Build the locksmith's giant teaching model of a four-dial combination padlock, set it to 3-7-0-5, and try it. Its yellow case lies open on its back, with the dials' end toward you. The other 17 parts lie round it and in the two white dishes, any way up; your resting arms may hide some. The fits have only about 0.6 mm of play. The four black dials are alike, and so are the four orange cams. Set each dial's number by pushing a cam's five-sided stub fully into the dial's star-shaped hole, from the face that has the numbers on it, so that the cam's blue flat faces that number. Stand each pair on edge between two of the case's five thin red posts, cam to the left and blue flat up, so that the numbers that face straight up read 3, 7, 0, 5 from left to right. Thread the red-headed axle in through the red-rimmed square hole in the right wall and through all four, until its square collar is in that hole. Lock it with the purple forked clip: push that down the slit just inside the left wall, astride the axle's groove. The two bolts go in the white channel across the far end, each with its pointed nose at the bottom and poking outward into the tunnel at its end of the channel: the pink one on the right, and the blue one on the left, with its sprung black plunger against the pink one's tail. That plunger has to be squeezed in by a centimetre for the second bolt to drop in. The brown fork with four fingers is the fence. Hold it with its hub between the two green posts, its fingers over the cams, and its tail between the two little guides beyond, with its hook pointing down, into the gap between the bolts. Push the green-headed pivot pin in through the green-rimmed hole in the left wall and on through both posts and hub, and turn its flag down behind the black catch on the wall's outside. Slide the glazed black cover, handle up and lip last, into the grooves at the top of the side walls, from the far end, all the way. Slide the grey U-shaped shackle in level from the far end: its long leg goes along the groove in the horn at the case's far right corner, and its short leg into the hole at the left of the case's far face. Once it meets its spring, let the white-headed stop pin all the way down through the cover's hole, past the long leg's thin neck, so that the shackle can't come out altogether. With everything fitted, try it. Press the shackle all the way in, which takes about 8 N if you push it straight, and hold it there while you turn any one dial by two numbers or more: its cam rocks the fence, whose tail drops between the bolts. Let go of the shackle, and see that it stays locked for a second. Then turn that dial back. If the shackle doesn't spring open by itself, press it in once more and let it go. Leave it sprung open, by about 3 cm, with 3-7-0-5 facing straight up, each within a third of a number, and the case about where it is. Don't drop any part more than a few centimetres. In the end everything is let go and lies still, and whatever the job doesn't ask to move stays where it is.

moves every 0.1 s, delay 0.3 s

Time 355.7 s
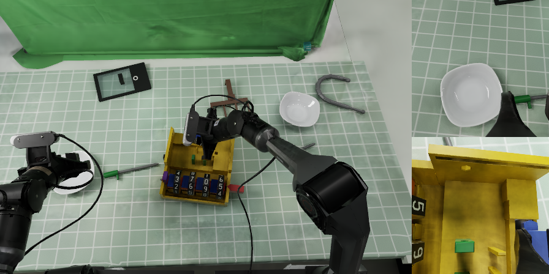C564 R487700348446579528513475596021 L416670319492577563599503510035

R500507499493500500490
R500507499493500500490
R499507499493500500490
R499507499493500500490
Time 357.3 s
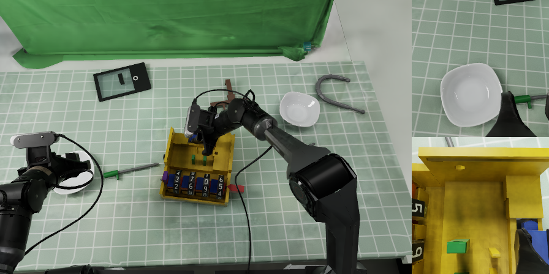C564 R488703349444582516514490599021 L416670319492577563599503510035

R500504500
R500503499
R500503499
R500502500
R500503500
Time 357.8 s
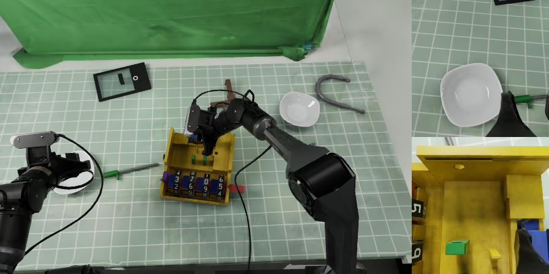C564 R487703349444582516514490599021 L416670319492577563599503510035

R501502499
R501502499
R501502500
R501502500
R501502500
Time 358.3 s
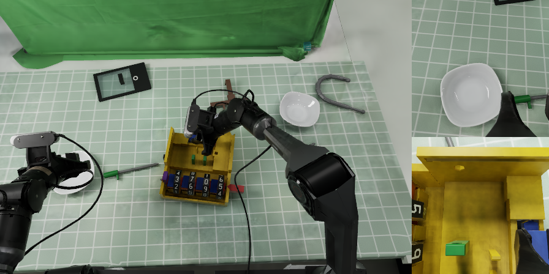C564 R487703349444582515514491599020 L416670319492577563599503510035

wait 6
R500499500
R499497500
R499497500500500501515
R499497500501500500515
R499497500501500500513
R498494500
R498493499
R498493499
R498493499
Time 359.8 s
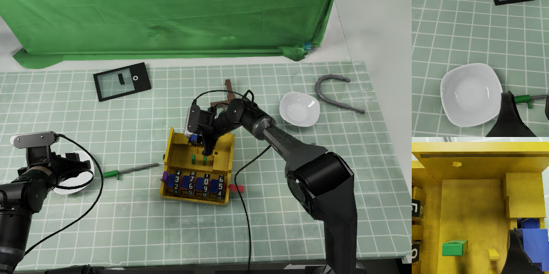C564 R488705350445582515514491599034 L416670319492577563599503510035

R503487498
R508481497
R514471496
R520464496
R516473497
R510484498
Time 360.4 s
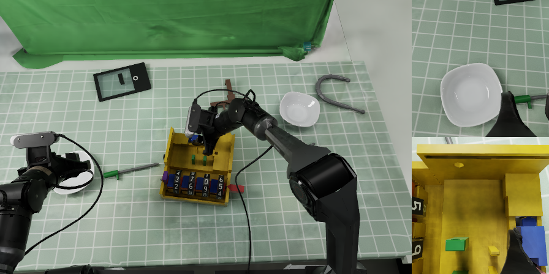C564 R489701349445582516514490599035 L416670319492577563599503510035

R504494499
R502497499
R502496500
R501496500
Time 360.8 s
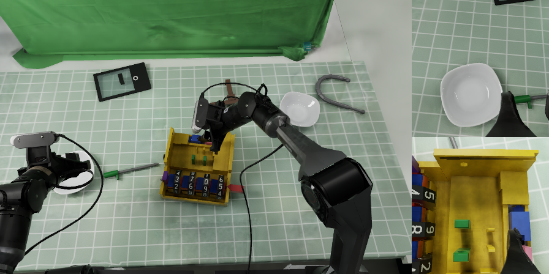C564 R493695349444581516514489598035 L416670319492577563599503510035

R501497500
R500498501
hold
hold
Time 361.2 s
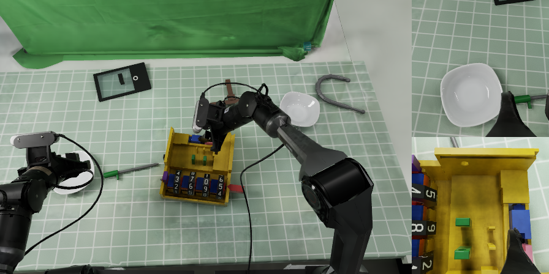C564 R493694348444582516514490599035 L416670319492577563599503510035

hold
R492503502500500500466
R484507503500500500466
R478511504500500500480
R475517502
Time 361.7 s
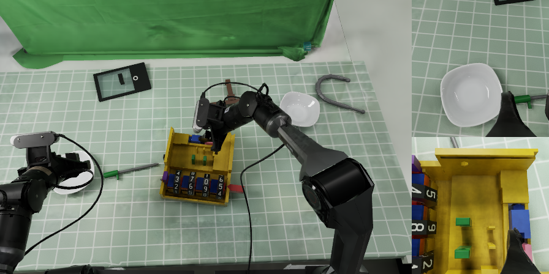C564 R493694349444581516514490598021 L416670319492577563599503510035

R481517502
R487515503
R493512502
R496510502501500500500
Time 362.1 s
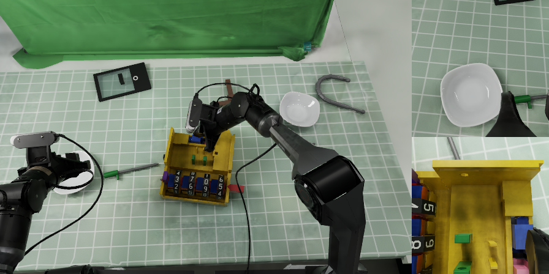C564 R487697348445582515513491599000 L416670319492577563599503510035

R497510501500499500500
R497511498
R498512498499499499500
R498512497
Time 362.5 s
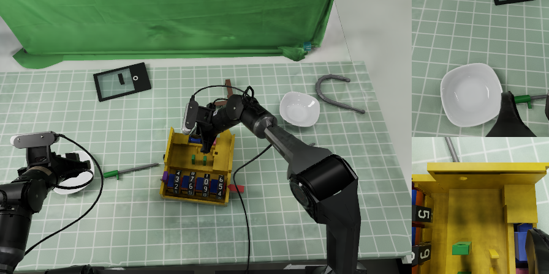C564 R487699349445582516514490599000 L416670319492577563599503510035

R498513497498499499500
R499514497
R499513496498499499500
R499513496
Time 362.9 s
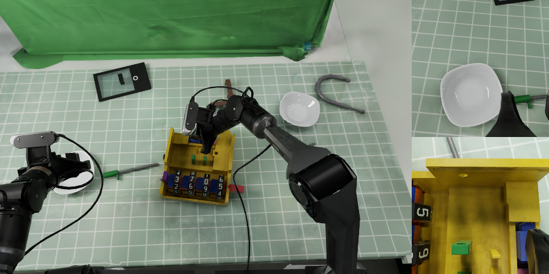C564 R487700349445582515513491599000 L416670319492577563599503510035

R499513496498499499500
R500515496497499498500
R500516495497499498500
R500517494497499498500
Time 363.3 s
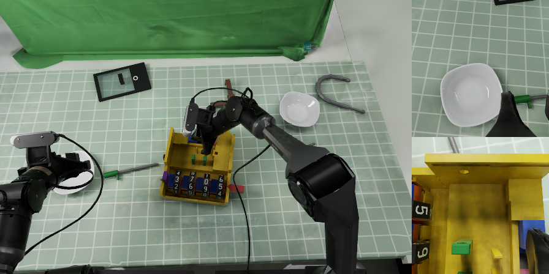C564 R487702349446583514513491599000 L416670319492577563599503510035

R500517495497500498500
R500517495497500498500
R498516495497500498500
R497515495497499499500
R495514495
R494513496
R492512496498500499500
R491511497
R491511496
R491510497499499500500
R494510497
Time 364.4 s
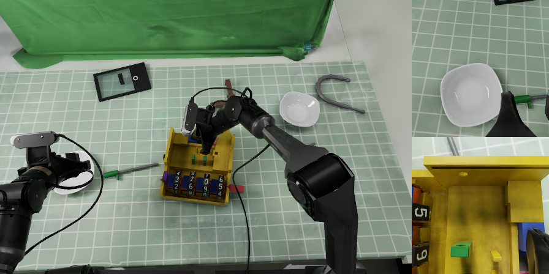C564 R486702349445583514513492599000 L416670319492577563599503510035

R495511498
R495511498
R495510498
R495510498
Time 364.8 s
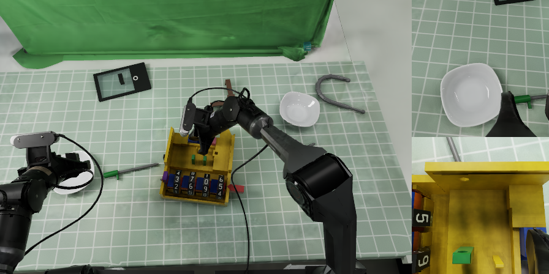C564 R485702349445583514513492599000 L416670319492577563599503510035

R495510498
R496510497
R497510497
R499509497
R500509497
R500509497
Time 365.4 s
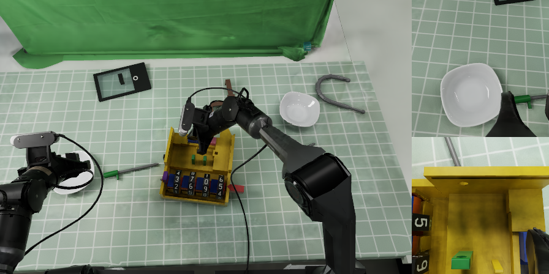C564 R484701349445582514514492599000 L416670319492577563599503510035

R500505498
R500502499500500499500
R502497500
R503492501501500500500
R508484501
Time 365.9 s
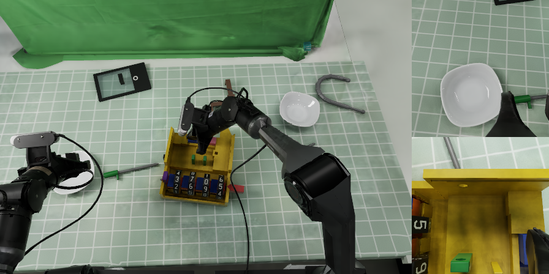C564 R484701349444582515514491599000 L416670319492577563599503510035

R513478501
R517473500
R521469500
R517475501
R512483500
R507489500
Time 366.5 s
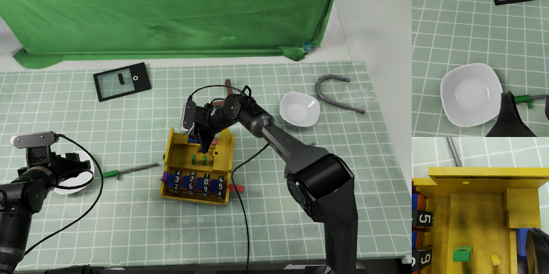C564 R486697349444582515513491599000 L416670319492577563599503510035

R506491499
R506491500
R506490500
R504491501
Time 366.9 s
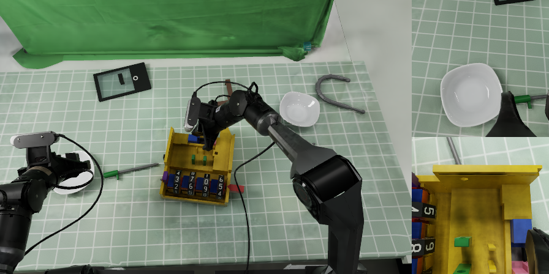C564 R488695349444582515513491599000 L416670319492577563599503510035

R503495500
R501498500
hold
hold
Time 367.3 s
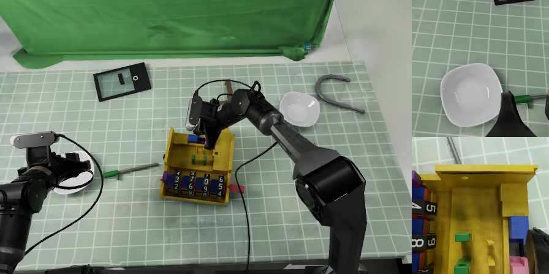C564 R489693349444582515513490599000 L416670319492577563599503510035

hold
R509497498501505501500 L514504497499501500465
R518494496502510502500 L529508495498502500465
R516494497502510502500 L525508495499501499480
R517492499502512502500 L526508494499501499500
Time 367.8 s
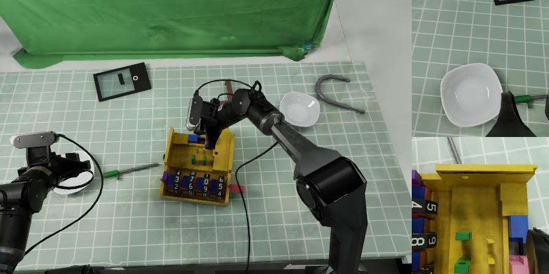C564 R490693348445582515513491599000 L417670319492578563600503509020

R519491497502514502500 L530510493498501500500
R525491495502516502500 L539511491498502500500
R518493498502512502500 L526509493
R519493498502512502500 L525509493498500500500
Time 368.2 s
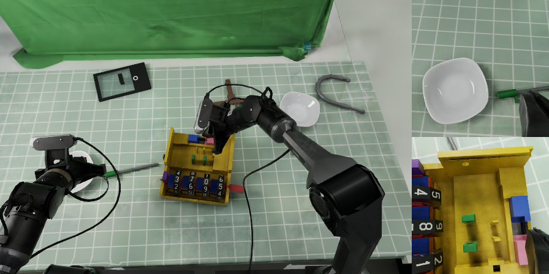C564 R496691346446582521523490597000 L425673318494578562600503506000

R522493497502513502500 L530512493497501501500
R527492495502516502500 L537514492497501500500
R520493498502512502500 L526511494
R520493498502512502500 L526510494498500501500
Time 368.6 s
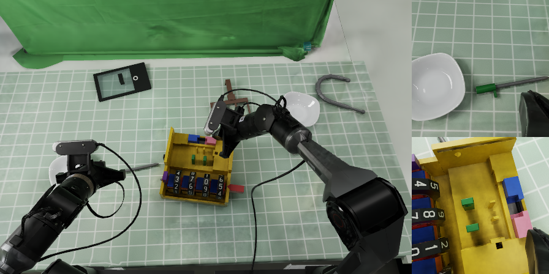C564 R505689344450581530537489592000 L438675316497579561600502502000

R523493497502513501500 L530511493497501501500
R528492495502515501500 L537511493498502501500
R521494497502512501500 L528506496
R521493497502512501500 L529506496499500500500
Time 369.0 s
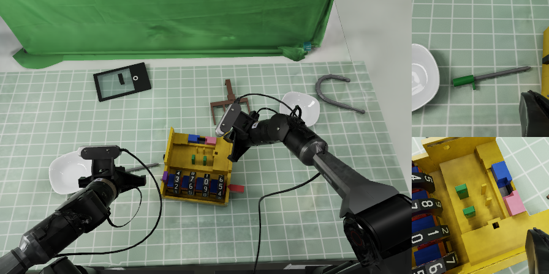C564 R512686342453580538550489586000 L449680313498581559600503499000

R523493496502513501500 L533506496499501500500
R528491495502516501500 L539508495
R522494498502512501500 L528505497499501500500
R522493498502512501500 L528505496
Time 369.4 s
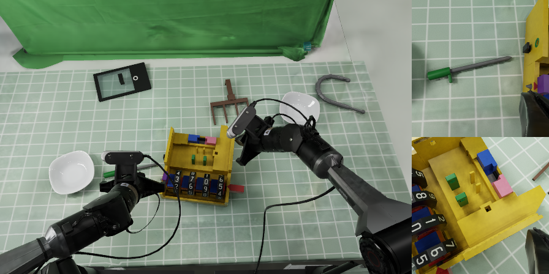C564 R520684339458579544561489578000 L460684311500583556600503496000

R524493497502513501500 L533506496499501501500
R528491495502515501500 L540508494499502500500
R522493497502511501500 L529505496
R522493497502511501500 L529505496500501500500
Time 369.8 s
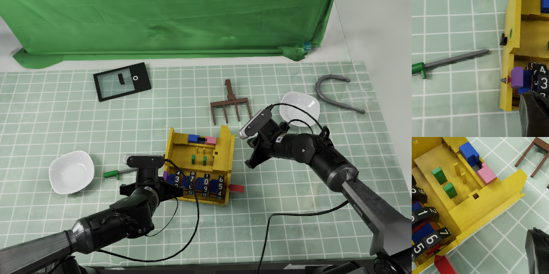C564 R528681337464579550572489569000 L471687309501584555600503494000

R524493496502513501500 L534506496499502500500
R528492494502515501500 L541508494
R521494497502511500500 L530505496
R522493497502512500500 L530506495499501500500
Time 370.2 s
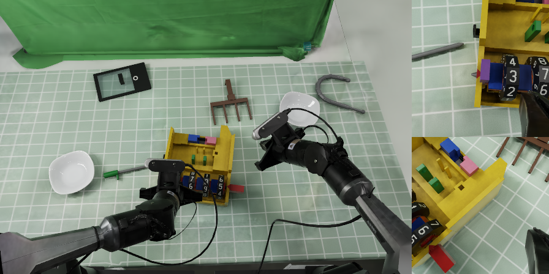C564 R535679335470578555579489560000 L480690308502584554600503491000

R525492495502513501500 L533507495499502500500
R529491493502515501500 L539508493498502500500
R521494495501511501500 L528506494
R525494493501513501500 L527505494498500500500
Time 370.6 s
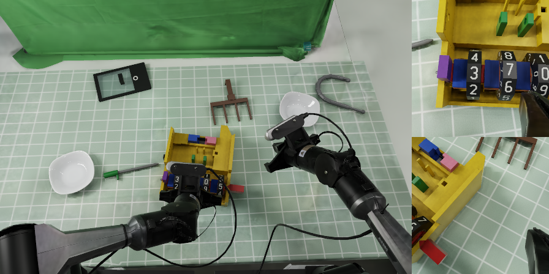C564 R545676333479577560588488546000 L493693306504585552599503487000

R532492490501516501500 L528506494499501500500
R529493491501514501500 L525505494
R531492491501515501500 L514503495
R534491490501517501500 L505500497
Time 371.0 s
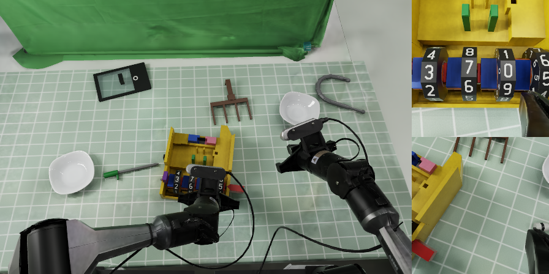C564 R552674331486576563593489534000 L502696305506586551599502485000

R529493491501515500500 L501498498
R527493491501514500500 L500497499
R525494492501512500500 L500497499
R524494493500512501500 L500498499
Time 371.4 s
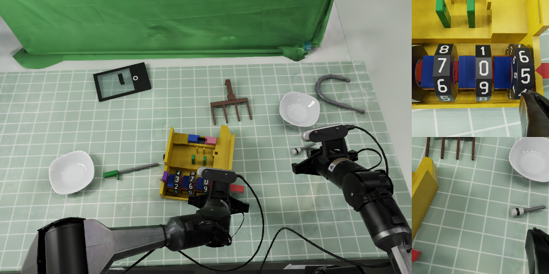C564 R565670327499575566598489514000 L507698304507586550599502483000

R520495494500510501500
R513496497500506500500
R511495499501505500500
R510495500501505500500
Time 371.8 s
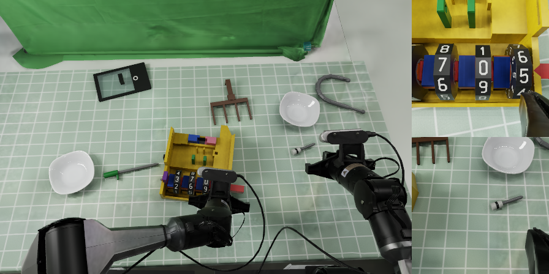C564 R573669324507575566600490501000 L507697304506586551599502485000

R510495500502505500500
R509495500502504500500
R509494500502504500500
R509495500501504500500
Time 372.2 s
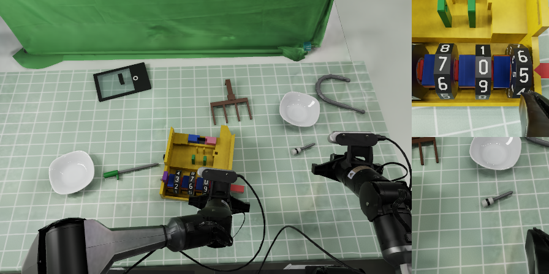C564 R576668323511575565599490495000 L507697304506586550599502485000

R507496500501503500500
R505496501
R502496502
R501496503
